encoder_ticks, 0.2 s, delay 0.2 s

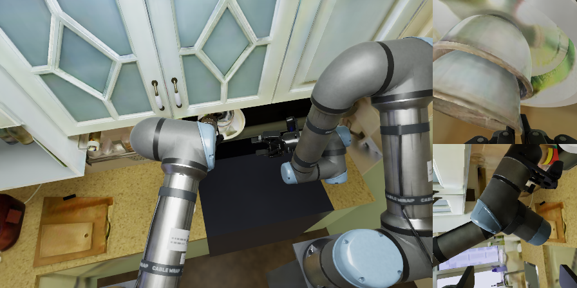R joints -93 -144 -134 40 158 35, 436 -208 784, 24 92 -32, -9 -30 -95, 88. L joints -111 -169 -77 33 96 155, 759 -101 614, 82 -20 -54, 4 95 -30, 11. Camera -2 26 1561, 52 -11 -85, -20 -98 0
995,413,526,2505,3848,2444,88,786,126,1169,2427,3138,3811,11

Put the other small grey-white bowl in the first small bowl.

995,413,526,2505,3848,2444,88,790,105,1196,2404,3132,3808,0
